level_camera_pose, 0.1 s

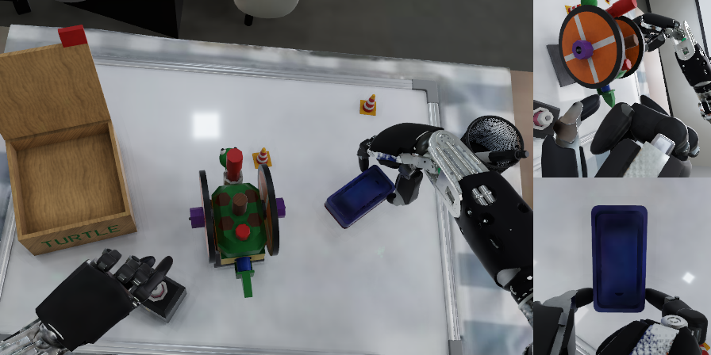R 231 812 341, -14 98 -11, -62 0 79, 49, tips 14 7 148, -2 78 143, -6 41 89, -15 37 86, -37 37 81. L -73 695 176, 83 42 37, 51 -84 -20, 42, tips 44 12 136, 58 76 125, 45 47 85, 53 47 79, 68 35 63. Camera 881, 7 92 39, 100 -8 0
R558703335486598489438500579049t500500500i500500500m500500500r500500500l500500500 L482674294583542537551416480042t500500500i500500500m500500500r500500500l500500500

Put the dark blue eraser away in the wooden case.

R558703335486598489439500579000t500499500 L485672293583551522555420475055t501497500i500502500
